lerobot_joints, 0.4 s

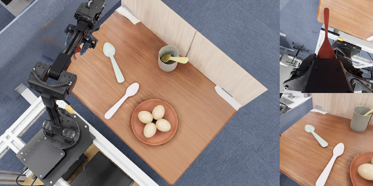R joints 21 14 1 17 115 3, 213 129 183, -71 0 -70, 25 -94 -25, 38. Camera 51 -298 1210, 17 18 -97, 67 -74 -2
{"j1.pos": 21.2, "j2.pos": 13.6, "j3.pos": 1.0, "j4.pos": 17.2, "j5.pos": 114.6, "j6.pos": 2.7, "grip.pos": 76}

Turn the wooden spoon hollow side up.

{"j1.pos": 24.5, "j2.pos": 16.4, "j3.pos": 1.0, "j4.pos": 22.4, "j5.pos": 118.8, "j6.pos": 21.7, "grip.pos": 0}
